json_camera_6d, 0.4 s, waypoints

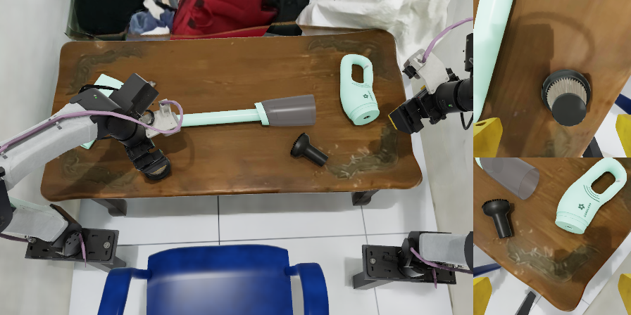R 361 -113 866, -33 -3 94, 77 -59 25, 92. L -205 -27 994, 20 25 95, 48 82 -32, 87. Camera 1015, 0 -38 -92
{"right": {"position": [0.361, -0.113, 0.866], "rotation": [-0.549, -0.807, -0.219, 0.767, -0.590, 0.253], "gripper": 0.092}, "left": {"position": [-0.205, -0.027, 0.994], "rotation": [0.855, -0.516, -0.046, 0.476, 0.819, -0.321], "gripper": 0.087}}

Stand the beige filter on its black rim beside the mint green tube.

{"right": {"position": [0.360, -0.113, 0.867], "rotation": [-0.549, -0.807, -0.219, 0.766, -0.590, 0.254], "gripper": 0.093}, "left": {"position": [-0.246, -0.064, 0.911], "rotation": [0.668, -0.744, 0.025, 0.722, 0.639, -0.264], "gripper": 0.094}}
